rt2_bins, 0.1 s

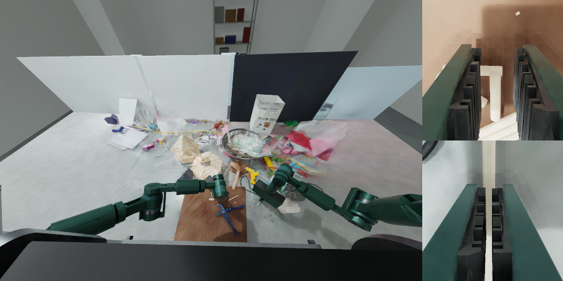R 291 -281 18, 1 0 -100, -68 -73 -1, 4. L 324 16 20, 7 8 -99, -66 -74 -10, 14. Base. Camera 59 0 844, 67 5 -74, 2 -100 -4

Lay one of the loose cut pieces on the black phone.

0 128 128 128 128 128 128 255 128 128 128 128 128 128 212 128 128 128
